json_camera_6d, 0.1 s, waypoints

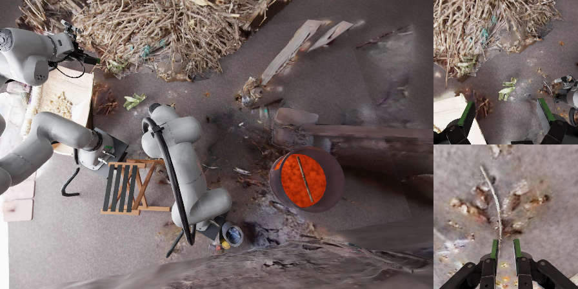R -327 -109 1426, -2 23 97, 98 20 -3, 26. L -581 -407 972, 23 -25 94, 88 47 -9, 91. Camera 1424, 0 -21 -98
{"right": {"position": [-0.327, -0.109, 1.426], "rotation": [0.199, -0.953, 0.229, 0.980, 0.198, -0.027], "gripper": 0.026}, "left": {"position": [-0.581, -0.407, 0.972], "rotation": [0.421, -0.847, -0.324, 0.878, 0.471, -0.090], "gripper": 0.091}}

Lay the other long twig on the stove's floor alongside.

{"right": {"position": [-0.330, -0.113, 1.439], "rotation": [0.204, -0.955, 0.214, 0.979, 0.200, -0.041], "gripper": 0.027}, "left": {"position": [-0.581, -0.407, 0.972], "rotation": [0.421, -0.847, -0.324, 0.878, 0.471, -0.090], "gripper": 0.091}}
